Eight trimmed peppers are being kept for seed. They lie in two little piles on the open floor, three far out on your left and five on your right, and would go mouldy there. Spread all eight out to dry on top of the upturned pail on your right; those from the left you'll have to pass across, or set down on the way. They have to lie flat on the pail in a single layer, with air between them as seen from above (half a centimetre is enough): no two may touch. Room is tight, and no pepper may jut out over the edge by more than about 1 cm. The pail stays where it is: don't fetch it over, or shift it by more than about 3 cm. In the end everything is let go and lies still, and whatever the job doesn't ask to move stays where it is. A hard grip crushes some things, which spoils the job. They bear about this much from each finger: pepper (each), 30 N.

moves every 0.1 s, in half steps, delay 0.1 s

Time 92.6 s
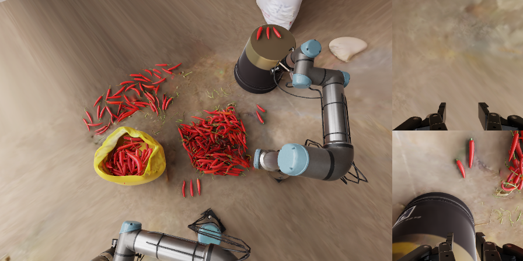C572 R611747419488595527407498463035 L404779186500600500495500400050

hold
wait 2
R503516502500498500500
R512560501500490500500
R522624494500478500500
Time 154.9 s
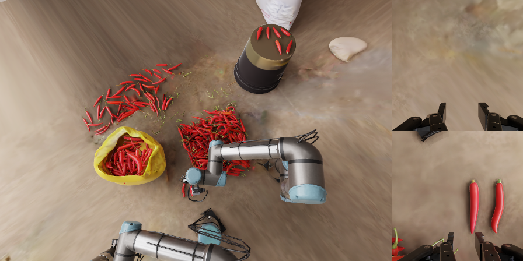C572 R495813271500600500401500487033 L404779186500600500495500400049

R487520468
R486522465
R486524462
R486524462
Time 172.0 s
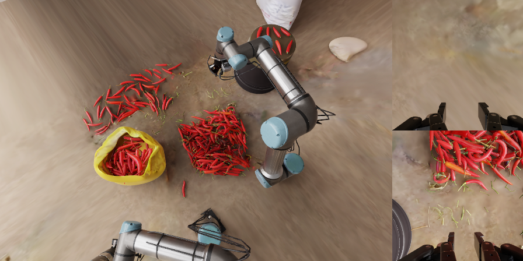C572 R530761423500600500404500472031 L404779186500600500495500400049

R346572322500514500500
R337586281500518500500
R384562334502512501500
R375576289502516501500
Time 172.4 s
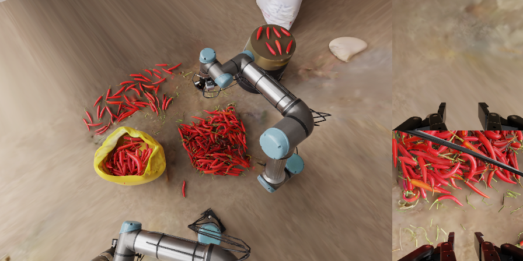C572 R510771401501600500402500478031 L404779186500600500495500400049

R374588248502518501500
R401572289500516500500
R404582251500518500500
R436558315500512500500
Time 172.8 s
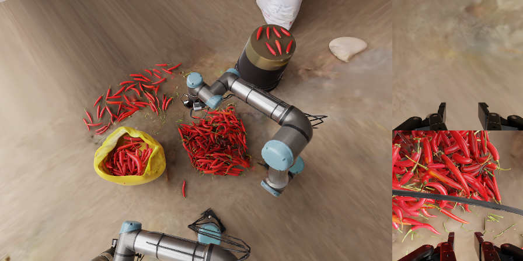C572 R496781375500600500401500485031 L404779186500600500495500400049

R439570277500514500500
R449580244500516500500
R462564290502514501500
R473572262502516501500
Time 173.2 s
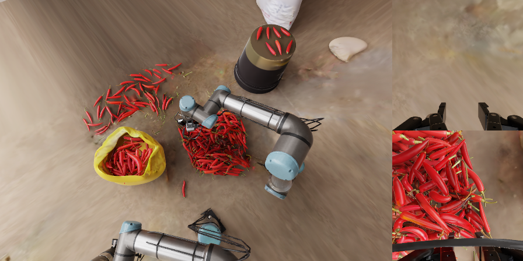C572 R488789348501600500400501491031 L404779186500600500495500400049

R490574250502516501500
R497558300500514500500
R509562287499514502500
R522564284499514502500
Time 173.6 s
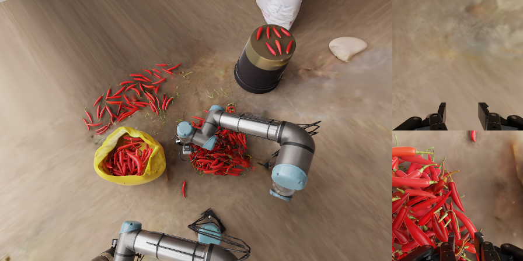C572 R486798321501600500400501498031 L404779186500600500495500400049

R535566276499516502500
R544564281500516500500
R550558300500514500500
R550548330500512500500
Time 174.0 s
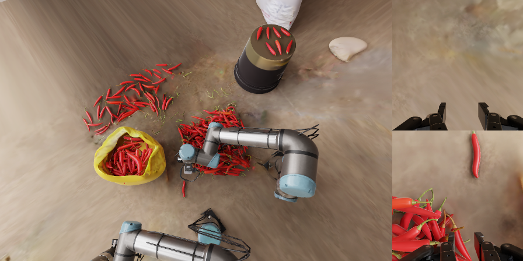C572 R489806295501600500400501504031 L404779186500600500495500400049

R545538364502510501500
R535526404502506501500
R524516438
R514508465
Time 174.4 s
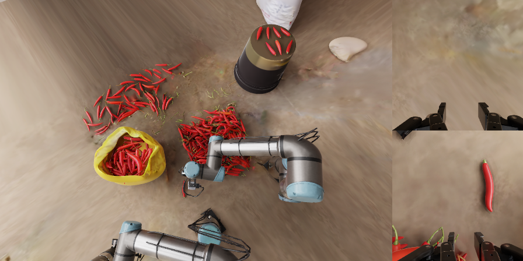C572 R494812278501600500400501508031 L404779186500600500495500400049

R507502480
R503498490
R502496494
R500496497
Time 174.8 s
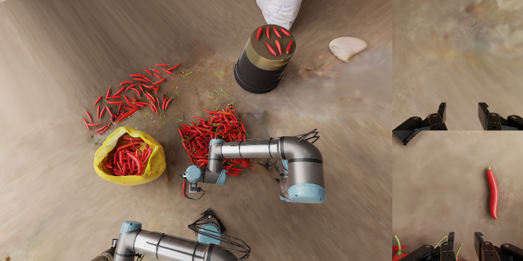C572 R495813275501600500400501509031 L404779186500600500495500400049

hold
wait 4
R492504494
R484508488
R477512480
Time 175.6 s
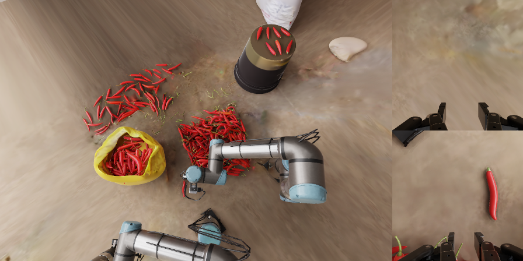C572 R495812274500600500400500509031 L404779186500600500495500400049

R472516474
R469518472
R467518470
R467518470
